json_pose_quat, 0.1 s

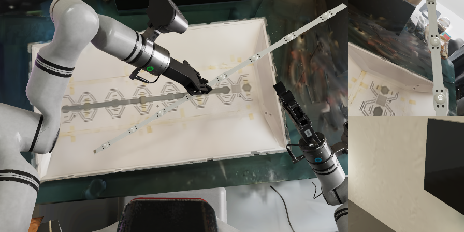R 302 -221 337, 61 58 54, 63 5 -77, 35. L 344 -76 244, -14 -69 -71, -85 -29 44, 14. Camera 158 -3 897, 17 0 -98, 0 -100 0
{"right": {"position": [0.302, -0.221, 0.337], "rotation": [0.720, -0.469, 0.096, -0.503], "gripper": 0.035}, "left": {"position": [0.344, -0.076, 0.244], "rotation": [0.358, 0.792, -0.478, 0.129], "gripper": 0.014}}

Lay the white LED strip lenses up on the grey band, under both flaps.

{"right": {"position": [0.310, -0.239, 0.348], "rotation": [0.716, -0.471, 0.096, -0.506], "gripper": 0.036}, "left": {"position": [0.347, -0.059, 0.212], "rotation": [0.312, 0.798, -0.498, 0.137], "gripper": 0.000}}
